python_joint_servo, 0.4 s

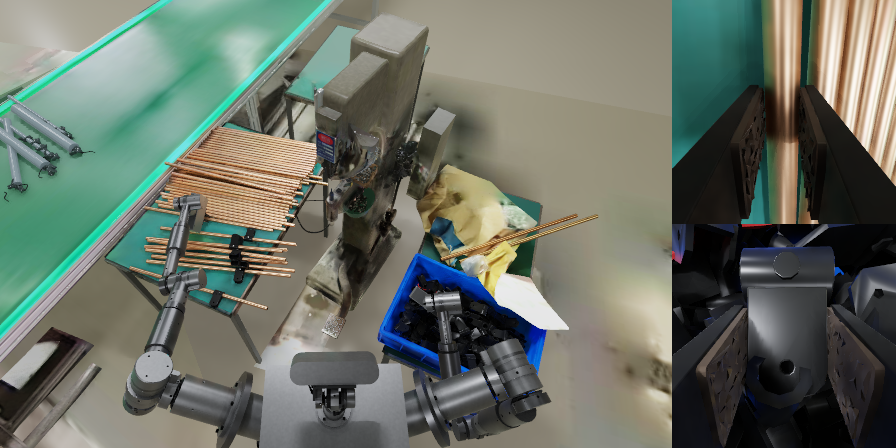R joints 96 -114 -84 -120 -21 101 42, 362 -375 70, 34 -30 -89, -67 -75 0, 31. L joints 18 84 -130 -10 8 56 -73, 808 543 19, 43 -2 -90, 88 -20 43, 15. Camera -183 10 1389, 57 -2 -82, -2 -100 1
right.servo_j([1.677, -1.997, -1.459, -2.094, -0.365, 1.760, 0.726])
right.gripper.move(0.031)
left.servo_j([0.316, 1.464, -2.270, -0.177, 0.139, 0.975, -1.268])
left.gripper.move(0.015)

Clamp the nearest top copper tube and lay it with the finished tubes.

right.servo_j([1.684, -1.996, -1.458, -2.111, -0.367, 1.784, 0.719])
right.gripper.move(0.000)
left.servo_j([0.339, 1.483, -2.271, -0.272, 0.130, 1.041, -1.255])
left.gripper.move(0.000)
